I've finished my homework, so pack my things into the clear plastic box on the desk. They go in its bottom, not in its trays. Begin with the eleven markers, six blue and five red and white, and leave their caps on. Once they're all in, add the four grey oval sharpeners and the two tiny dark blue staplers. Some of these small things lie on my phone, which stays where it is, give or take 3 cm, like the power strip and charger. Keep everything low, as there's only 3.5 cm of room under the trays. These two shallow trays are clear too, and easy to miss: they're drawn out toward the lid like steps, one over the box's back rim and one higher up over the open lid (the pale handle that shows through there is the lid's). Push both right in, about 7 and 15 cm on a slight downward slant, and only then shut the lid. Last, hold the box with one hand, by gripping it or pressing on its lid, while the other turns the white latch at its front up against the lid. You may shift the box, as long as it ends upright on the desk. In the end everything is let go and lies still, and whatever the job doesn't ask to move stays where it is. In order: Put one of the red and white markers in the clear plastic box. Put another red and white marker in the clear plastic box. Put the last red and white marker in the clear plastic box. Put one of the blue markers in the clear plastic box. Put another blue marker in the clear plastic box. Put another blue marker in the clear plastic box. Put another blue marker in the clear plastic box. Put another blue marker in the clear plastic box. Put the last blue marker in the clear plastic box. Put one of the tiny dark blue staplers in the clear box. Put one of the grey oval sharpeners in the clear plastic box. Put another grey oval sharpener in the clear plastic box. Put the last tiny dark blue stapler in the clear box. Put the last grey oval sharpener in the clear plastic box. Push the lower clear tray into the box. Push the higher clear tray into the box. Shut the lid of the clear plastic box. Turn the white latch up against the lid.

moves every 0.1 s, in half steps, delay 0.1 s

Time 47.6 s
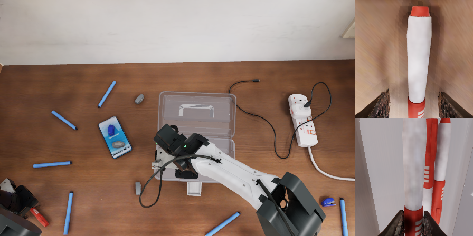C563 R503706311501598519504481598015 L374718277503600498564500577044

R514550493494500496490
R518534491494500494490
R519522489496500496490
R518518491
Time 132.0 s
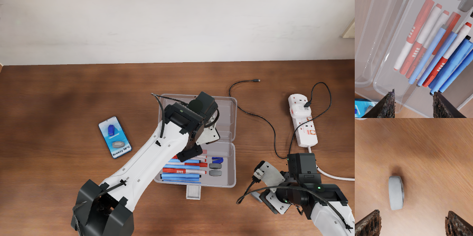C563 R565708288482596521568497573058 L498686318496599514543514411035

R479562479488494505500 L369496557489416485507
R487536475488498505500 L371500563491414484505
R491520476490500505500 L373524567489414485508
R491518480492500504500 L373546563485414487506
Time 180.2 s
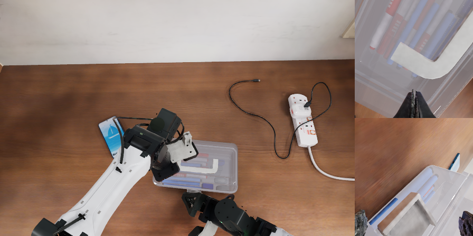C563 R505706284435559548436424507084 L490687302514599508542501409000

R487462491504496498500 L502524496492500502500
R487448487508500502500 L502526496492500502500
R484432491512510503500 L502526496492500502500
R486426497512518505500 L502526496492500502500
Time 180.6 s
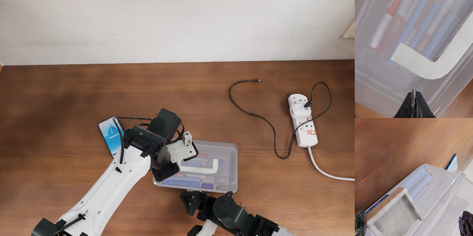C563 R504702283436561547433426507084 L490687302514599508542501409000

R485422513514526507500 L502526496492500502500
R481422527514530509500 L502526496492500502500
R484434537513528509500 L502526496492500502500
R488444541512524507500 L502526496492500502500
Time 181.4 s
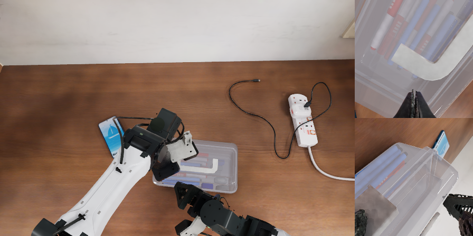C563 R501690287444557560436424512084 L490687303514599509542502409000

R509492516506510498500 L502528492490500503500
R509492516506508498500 L502528492490500503500
R509492516506508498500 L502528492490500503500
R509492516506508498500 L502530492490502503500
R509492516506508498500 L502530492490502503500
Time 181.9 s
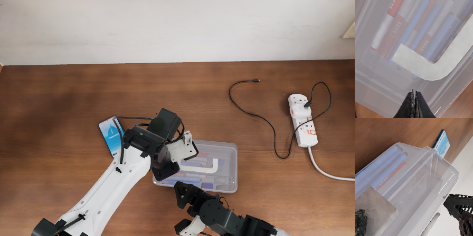C563 R501690287445557560436424513084 L490687303515598509542502409000

R507492512506506498500 L499530490490502503500
R507492510504504498500 L499530490488500503500
R504494508 L499530488488500503500
R502496504 L497530486488500505500
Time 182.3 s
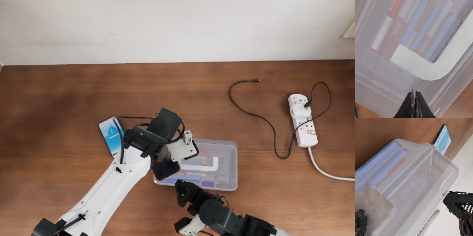C563 R501690288447557562436425514084 L491687304515598510542503409000

R502496502 L497532486488500505500
L497532486486502505500
L497532486486502505500
R511484479 L497510486486502505500
R524472459498498500500 L495486488486500505500
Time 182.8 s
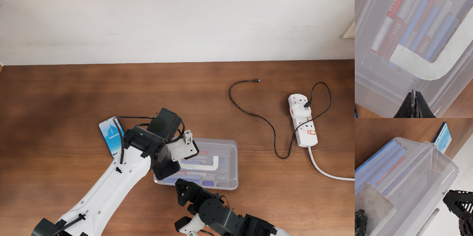C563 R502690289448557563435425514084 L491687304516598511542503409000

R553438449480490495500 L476458495488500503520
R569414444458480494500 L459436512496500500520
R555402449452474502500 L431430524502502496540
R529412446452468510500 L407434527504504496533
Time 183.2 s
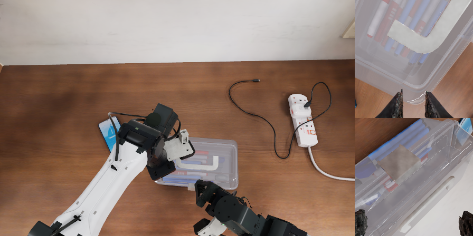C563 R518680286459569559427436524084 L485682302512599504543499410027

R497462446464466510500 L413442521504506494536
R476492453475468513500 L433448517506510494521
R470510458481474511500 L465464512506510494509
R474512461482480509500 L488476509504510494500
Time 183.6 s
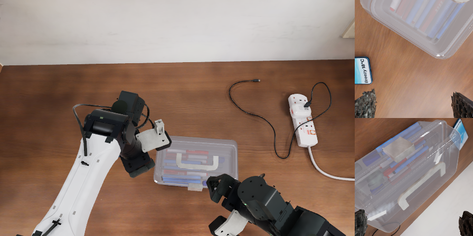C563 R522670284455575548426438527084 L471675305511599504545499411069

R476512463484484509500 L500482504504508494500
R478510467486486507500 L502484504502504494500
R482510471488488507500 L500484504502502494500
R487508477490490505500 L500484504502502494500
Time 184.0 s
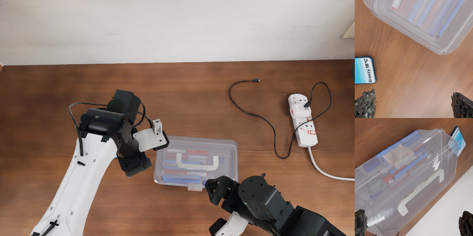C563 R521671282452576544426438526084 L470674305512599505542499409069

R489508483492492504500 L500488504
R493508486494496502500 L502492502
R498506492 L502496500
R500508496
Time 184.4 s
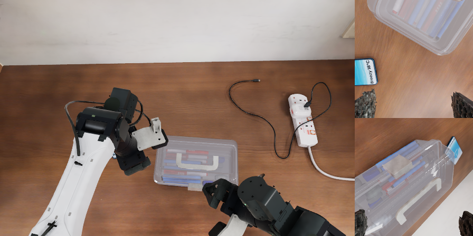C563 R519671280448576540427437525084 L470672305514599505541499409069

R502506500
R504508500
R504506502
R504506500
R502506502
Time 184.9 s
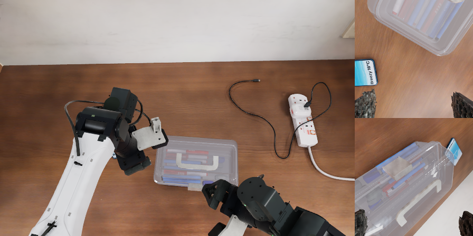C563 R519671279448576539427437525084 L470672305515599506541499409069

R502504502
R502502502
hold
hold
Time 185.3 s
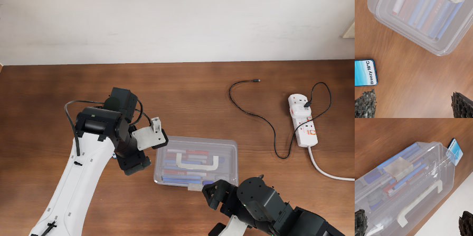C563 R519671279448576539427437526084 L470672305515599506541499409069

hold
hold
hold
hold
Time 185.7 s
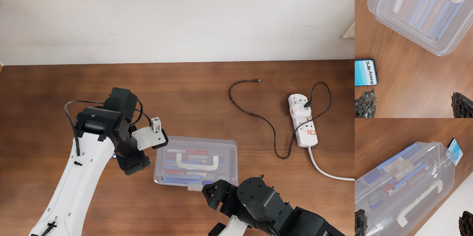C563 R519671279448576539427437526084 L470672305515599506541499409069

hold
hold
hold
hold
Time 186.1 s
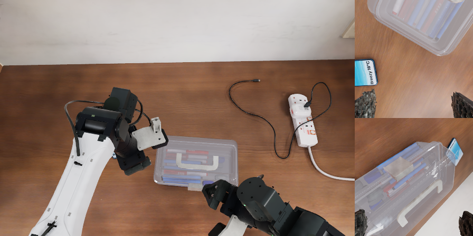C563 R519671279449576539427437526084 L470672305515599506541499409069

hold
hold
hold
hold
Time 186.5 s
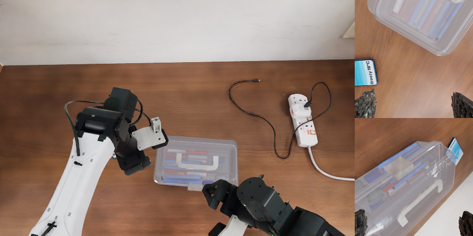C563 R520671279449576540427437526084 L470672305515599506541499409069

done
